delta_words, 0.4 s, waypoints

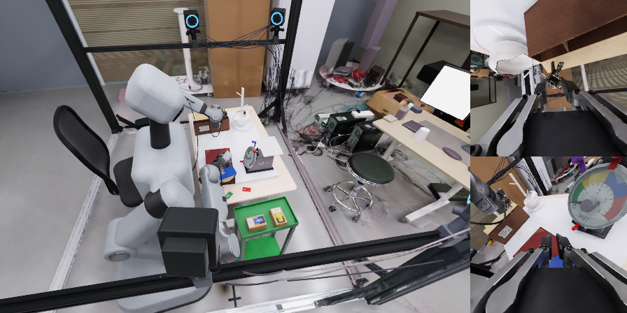R -31 936 931, 30 47 83, 74 44 -51, 13. L -83 903 1371, 13 47 87, -98 -7 18, 27. Camera 1070, 1 71 71, 100 -1 0

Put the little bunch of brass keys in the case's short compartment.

R right 0 open 1 L right 1 down 13 away 1 tipaway 0 close 27
